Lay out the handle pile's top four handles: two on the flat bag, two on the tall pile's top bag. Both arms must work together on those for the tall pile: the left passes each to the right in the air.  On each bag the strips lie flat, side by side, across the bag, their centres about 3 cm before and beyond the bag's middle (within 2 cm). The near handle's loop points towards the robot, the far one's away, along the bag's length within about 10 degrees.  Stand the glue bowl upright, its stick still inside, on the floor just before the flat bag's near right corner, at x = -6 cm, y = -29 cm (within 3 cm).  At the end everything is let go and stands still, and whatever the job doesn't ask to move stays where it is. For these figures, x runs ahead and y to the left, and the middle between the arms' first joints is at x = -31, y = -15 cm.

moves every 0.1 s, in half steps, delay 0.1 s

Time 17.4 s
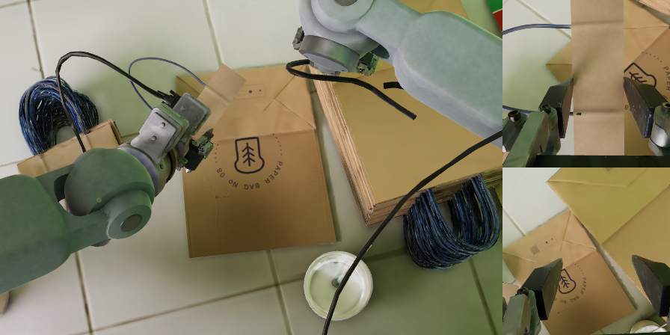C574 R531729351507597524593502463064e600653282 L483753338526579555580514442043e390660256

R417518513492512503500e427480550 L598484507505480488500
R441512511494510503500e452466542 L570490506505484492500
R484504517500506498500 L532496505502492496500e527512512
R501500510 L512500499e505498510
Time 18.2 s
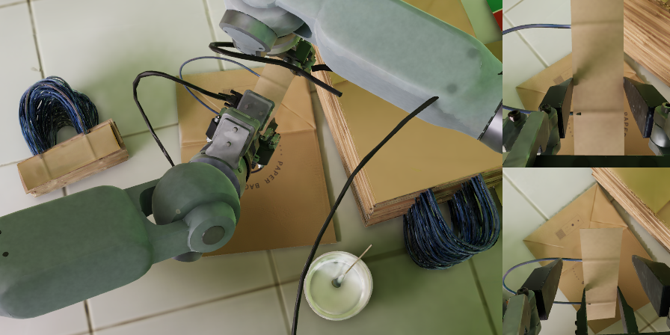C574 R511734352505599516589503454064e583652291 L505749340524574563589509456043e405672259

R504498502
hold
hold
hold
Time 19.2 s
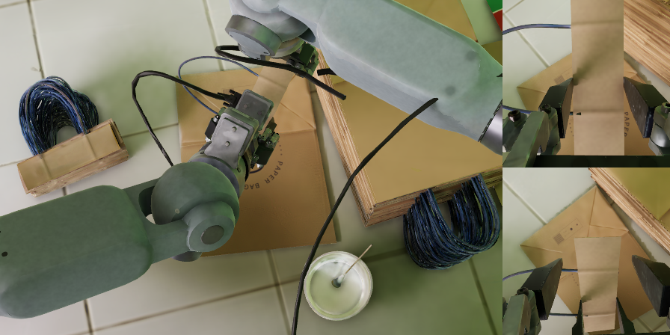C574 R512739353505598517589503454064e583653291 L505749340524574563589509456043e405672259

R507522507
R504508504502502500494
R500504500500502500494
R500502500500500500488
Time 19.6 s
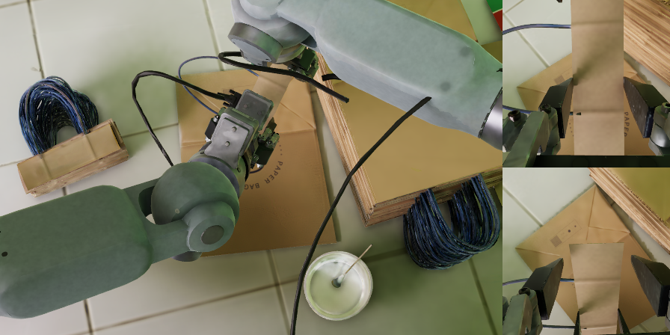C574 R513743354505598517588503453061e583651292 L505749340524574563589509456043e405672259

R500500500500500500488
R500500498500500500488
R500500498500500500488
R500500500500500500488
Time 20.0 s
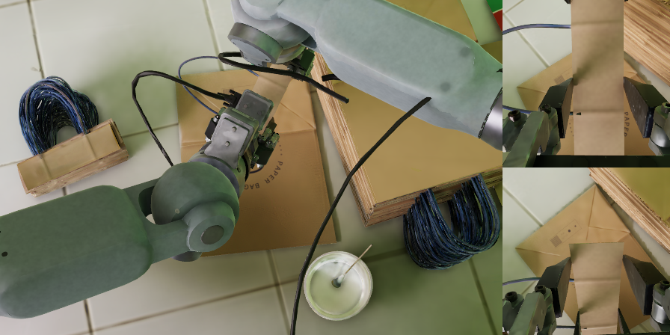C574 R513743354505598517588503453046e583651292 L505749340524574563589509456043e405672259

R500500500500500500488
R500500500500500500489
R500500500500500500494
R500500500500500500494
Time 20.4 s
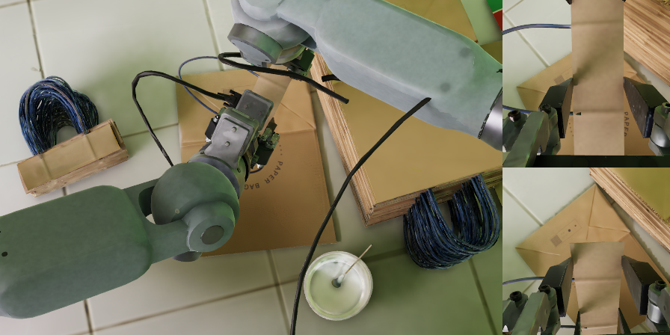C574 R513743354505598517588503453043e583651292 L505749340524574563589509456043e405672259

R500500500500500500494
R500500500500500500504
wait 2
L500500500500500500517
L500500500500500500517
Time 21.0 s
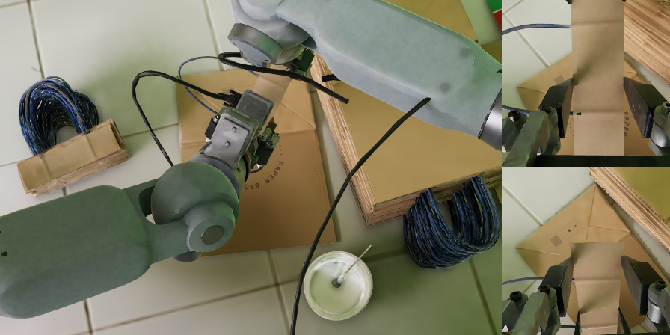C574 R513743354505598517588503453043e583651292 L505749340524574563589509456045e405672259

L500500500500500500513
hold
hold
hold
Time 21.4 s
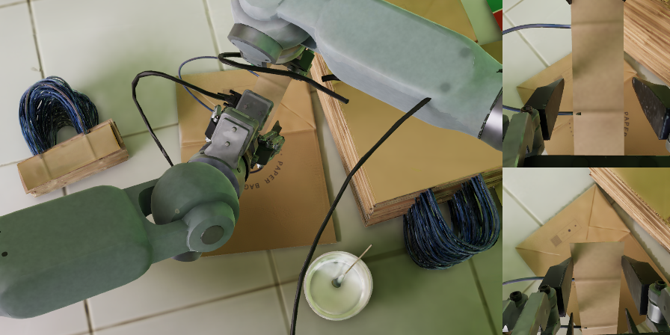C574 R513743354505598517588503453043e583651292 L505749340524574563589509456060e405672259

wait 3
L497488490
L494478481
L479468468498504502500
Re499480510 L461466460496508502500
R516494501494508501500e509478509 L422484471492520505500e417426489
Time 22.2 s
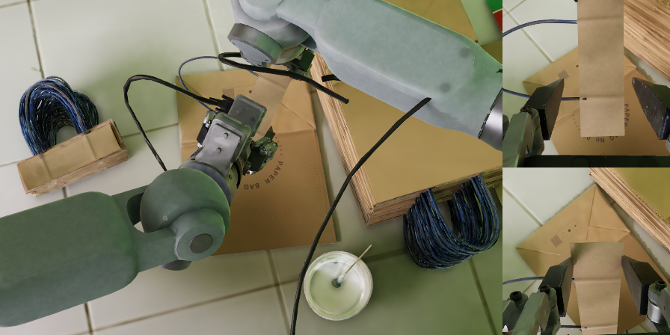C574 R513743354505598517588503453043e583651292 L502746337524575562589510455060e402671258

R535486509492516505500 L395504481489530509500e407402488
R561478513483532511500 L366516494489532513500
R575470511477540514500 L368524490487534513500
R589472518479542514500 L362528496487532515500
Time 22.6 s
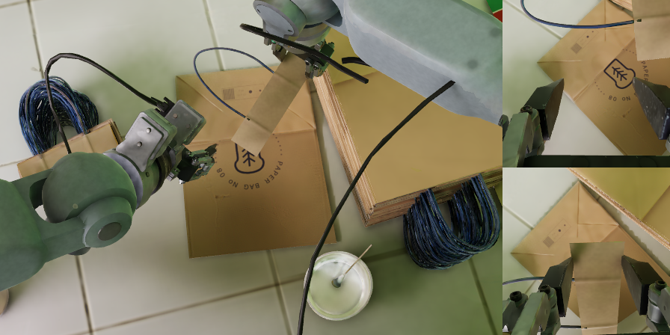C574 R521741354502600506580502440043e588648292 L480746331532581549576509435060e383651253

R593478518481542514500e538512475 L358532497487530515500
R605496517487540511500e541524463 L363540502487528515500
R609510518493538509500 L367546504489526513500
R617518514495536508500 L373550505489524513500
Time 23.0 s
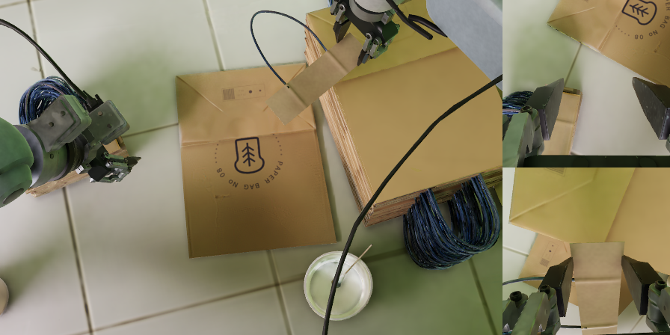C574 R541738358493600495560500420043e596650286 L454753329535588533557508418060e375638250

R617518516495536510500 L369552505489522513500
R615520516495536508500e525526464 L397540507491518509500
R613520516497536508500e513532467 L421530507493512507500
R576526509497526508500 L463516505498506504500
